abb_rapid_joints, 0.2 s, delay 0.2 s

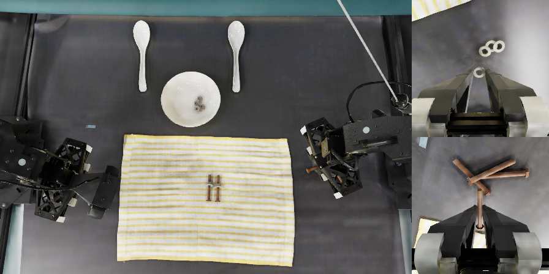R joints 1 -5 49 0 46 156, -6 -225 34, 0 0 -100, -91 -41 0, 4. L joints -16 -15 58 0 46 0, -56 281 29, -1 -2 -100, -96 27 0, 14. Camera -162 6 797, 27 1 -96, 2 -100 -1
T_ROB_R: MoveAbsJ [0.6,-4.9,49.3,0.4,45.5,156.4], vmax, fine, tool0;
T_ROB_R: g_MoveTo 3.7;
T_ROB_L: MoveAbsJ [-15.8,-15.1,58.3,-0.3,46.0,0.1], vmax, fine, tool0;
T_ROB_L: g_MoveTo 14.1;

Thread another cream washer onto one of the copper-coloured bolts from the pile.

T_ROB_R: MoveAbsJ [0.8,-9.9,46.4,0.1,51.9,137.5], vmax, fine, tool0;
T_ROB_R: g_MoveTo 0.0;
T_ROB_L: MoveAbsJ [-13.7,-18.1,52.0,-0.2,54.9,0.0], vmax, fine, tool0;
T_ROB_L: g_MoveTo 0.0;
